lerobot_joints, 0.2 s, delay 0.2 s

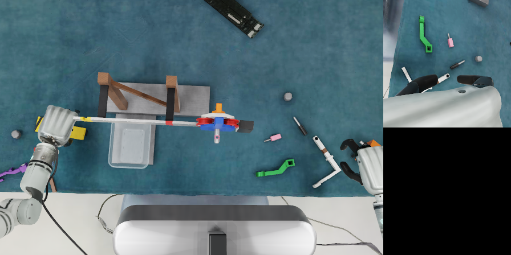R joints -35 -106 92 -96 -34 -35 -100, 326 -367 188, 30 47 -83, 92 8 38, 30, tips 2 102 111, -9 127 137, -14 82 80, -29 82 69, -48 84 66. L joints -33 -73 -7 -82 63 46 33, 416 359 57, -2 -12 -99, 98 -19 0, 52, tips -3 89 121, 13 132 140, 14 82 75, 29 81 63, 47 85 58. Camera 218 13 1135, 19 0 -98, 0 -100 0
{"right_j1.pos": -34.8, "right_j2.pos": -105.7, "right_j3.pos": 91.6, "right_j4.pos": -95.6, "right_j5.pos": -34.3, "right_j6.pos": -35.1, "right_j7.pos": -100.1, "right_grip.pos": 31, "right_thumb_x.pos": 1.5, "right_thumb_y.pos": 102.4, "right_thumb_z.pos": 111.3, "right_index_x.pos": -9.5, "right_index_y.pos": 126.6, "right_index_z.pos": 137.2, "right_middle_x.pos": -13.6, "right_middle_y.pos": 82.2, "right_middle_z.pos": 79.9, "right_ring_x.pos": -29.1, "right_ring_y.pos": 81.9, "right_ring_z.pos": 68.7, "right_little_x.pos": -48.2, "right_little_y.pos": 84.3, "right_little_z.pos": 66.0, "left_j1.pos": -32.8, "left_j2.pos": -73.3, "left_j3.pos": -6.8, "left_j4.pos": -82.5, "left_j5.pos": 62.6, "left_j6.pos": 46.1, "left_j7.pos": 32.8, "left_grip.pos": 54, "left_thumb_x.pos": -3.0, "left_thumb_y.pos": 88.7, "left_thumb_z.pos": 120.7, "left_index_x.pos": 13.0, "left_index_y.pos": 132.1, "left_index_z.pos": 139.8, "left_middle_x.pos": 13.8, "left_middle_y.pos": 82.1, "left_middle_z.pos": 75.5, "left_ring_x.pos": 28.8, "left_ring_y.pos": 81.3, "left_ring_z.pos": 63.5, "left_little_x.pos": 46.8, "left_little_y.pos": 85.2, "left_little_z.pos": 58.2}

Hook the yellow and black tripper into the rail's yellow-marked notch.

{"right_j1.pos": -35.5, "right_j2.pos": -107.1, "right_j3.pos": 93.8, "right_j4.pos": -95.1, "right_j5.pos": -36.7, "right_j6.pos": -36.3, "right_j7.pos": -101.1, "right_grip.pos": 39, "right_thumb_x.pos": 1.7, "right_thumb_y.pos": 102.8, "right_thumb_z.pos": 110.6, "right_index_x.pos": -9.5, "right_index_y.pos": 125.8, "right_index_z.pos": 137.0, "right_middle_x.pos": -13.6, "right_middle_y.pos": 82.2, "right_middle_z.pos": 79.8, "right_ring_x.pos": -29.1, "right_ring_y.pos": 81.9, "right_ring_z.pos": 68.7, "right_little_x.pos": -48.2, "right_little_y.pos": 84.3, "right_little_z.pos": 66.0, "left_j1.pos": -32.7, "left_j2.pos": -73.3, "left_j3.pos": -6.8, "left_j4.pos": -82.4, "left_j5.pos": 62.6, "left_j6.pos": 46.1, "left_j7.pos": 32.8, "left_grip.pos": 62, "left_thumb_x.pos": -3.0, "left_thumb_y.pos": 89.1, "left_thumb_z.pos": 120.3, "left_index_x.pos": 13.1, "left_index_y.pos": 131.5, "left_index_z.pos": 139.7, "left_middle_x.pos": 13.8, "left_middle_y.pos": 82.1, "left_middle_z.pos": 75.5, "left_ring_x.pos": 28.8, "left_ring_y.pos": 81.3, "left_ring_z.pos": 63.5, "left_little_x.pos": 46.8, "left_little_y.pos": 85.2, "left_little_z.pos": 58.2}
